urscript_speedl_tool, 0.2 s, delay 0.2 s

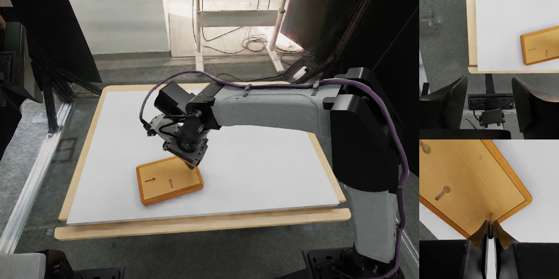R -33 521 314, -31 94 11, 36 1 93, 6. L -322 261 287, 1 88 48, 99 -5 8, 60. Camera 574, 3 79 61, 100 -4 0

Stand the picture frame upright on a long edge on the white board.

speedl(in_tool([0.198, 0.018, -0.059, 0.72, 0.54, 0.91]), a=5) # right
rq_move(254) # right
speedl(in_tool([-0.219, 0.089, 0.156, -0.73, 0.19, -1.08]), a=5) # left
rq_move(79) # left
